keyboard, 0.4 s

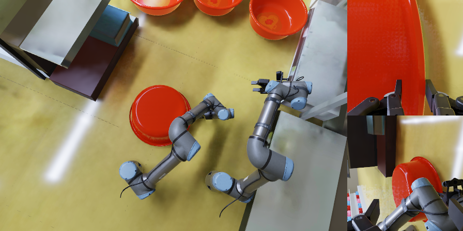R 549 1265 555, -86 47 22, 45 89 -12, 87. L 206 1633 463, -92 39 5, 39 92 -2, 32. Camera 1676, 4 96 27, 100 -4 0

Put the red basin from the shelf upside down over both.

L> d19 r7 s1
